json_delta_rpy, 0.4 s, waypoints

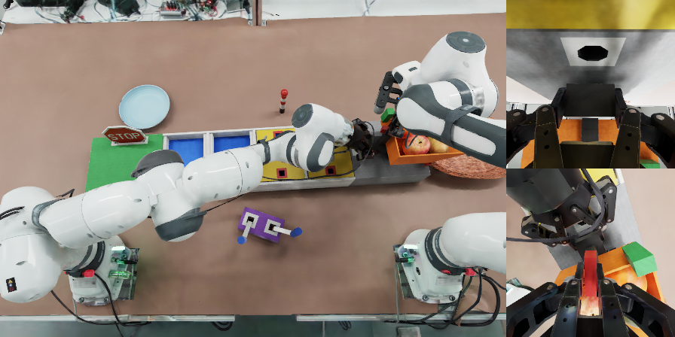R 334 -389 222, -3 -1 -100, 93 -37 -2, 15. L 333 -372 118, 3 -76 -65, 100 5 -1, 51. Camera -80 9 1036, 34 2 -94, -1 -100 -2

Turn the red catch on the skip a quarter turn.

{"right": {"position": {"x": 3.2, "y": -2.5, "z": 1.8}, "rotation": {"roll": 0.3, "pitch": -1.5, "yaw": -49.0}, "grip": 0.00}, "left": {"position": {"x": -2.8, "y": -2.0, "z": 1.7}, "rotation": {"roll": -0.5, "pitch": -0.3, "yaw": -0.2}, "grip": 0.12}}
